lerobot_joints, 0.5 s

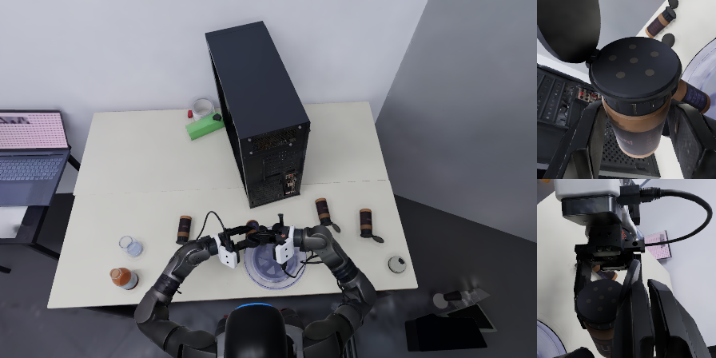R joints -46 -50 18 -15 23 -4 54, 281 -1 249, 17 97 -19, 65 4 76, 0. L joints -44 57 -35 -3 -12 -24 -34, 308 15 183, 31 -93 -22, -57 0 -82, 41. Camera -9 -25 1117, 47 -2 -88, -6 -100 -1
{"right_j1.pos": -46.2, "right_j2.pos": -49.6, "right_j3.pos": 17.8, "right_j4.pos": -14.6, "right_j5.pos": 22.6, "right_j6.pos": -4.1, "right_j7.pos": 54.4, "right_grip.pos": 0, "left_j1.pos": -44.1, "left_j2.pos": 56.6, "left_j3.pos": -35.3, "left_j4.pos": -3.3, "left_j5.pos": -11.7, "left_j6.pos": -23.8, "left_j7.pos": -34.2, "left_grip.pos": 50}

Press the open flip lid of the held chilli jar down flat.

{"right_j1.pos": -38.9, "right_j2.pos": -54.5, "right_j3.pos": 21.4, "right_j4.pos": -32.1, "right_j5.pos": 14.6, "right_j6.pos": 9.3, "right_j7.pos": 43.3, "right_grip.pos": 0, "left_j1.pos": -44.1, "left_j2.pos": 56.6, "left_j3.pos": -35.3, "left_j4.pos": -3.3, "left_j5.pos": -11.7, "left_j6.pos": -23.8, "left_j7.pos": -34.3, "left_grip.pos": 0}
